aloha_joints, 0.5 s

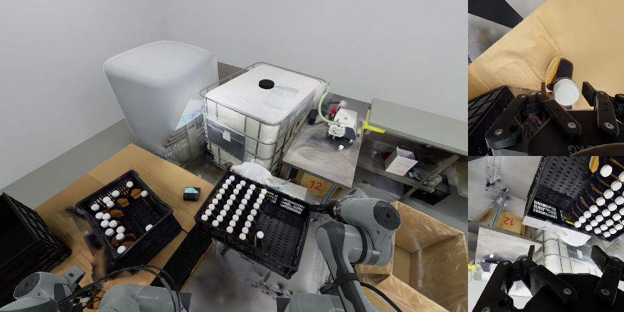R joints -3 -64 -7 -161 -2 126 -5, 349 -358 498, 50 2 -87, 1 100 2, 87. L joints -3 -21 99 -158 50 152 26, 36 671 146, 0 0 -100, -42 91 0, 60. Camera -44 22 1228, 68 1 -73, 4 -100 3
[-0.057, -0.358, 1.722, -2.763, 0.871, 2.659, 0.445, 0.69, -0.057, -1.119, -0.129, -2.811, -0.036, 2.204, -0.095, 0.99]

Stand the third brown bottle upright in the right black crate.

[-0.063, -0.357, 1.736, -2.764, 0.877, 2.669, 0.445, 0.00, -0.057, -1.119, -0.129, -2.811, -0.036, 2.204, -0.095, 0.99]
